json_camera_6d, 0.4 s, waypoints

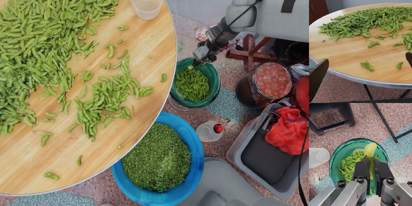R 174 -165 863, -30 33 90, -54 -83 13, 9. L -308 344 547, -51 -73 46, 85 -51 12, 100. Camera 1517, 1 -22 -97
{"right": {"position": [0.174, -0.165, 0.863], "rotation": [-0.790, 0.441, -0.426, -0.535, -0.835, 0.128], "gripper": 0.009}, "left": {"position": [-0.308, 0.344, 0.547], "rotation": [-0.147, -0.453, -0.879, 0.849, -0.514, 0.122], "gripper": 0.100}}

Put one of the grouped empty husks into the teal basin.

{"right": {"position": [0.215, -0.164, 1.007], "rotation": [-0.803, 0.524, -0.282, -0.554, -0.832, 0.030], "gripper": 0.004}, "left": {"position": [-0.308, 0.344, 0.547], "rotation": [-0.147, -0.453, -0.879, 0.849, -0.514, 0.122], "gripper": 0.100}}
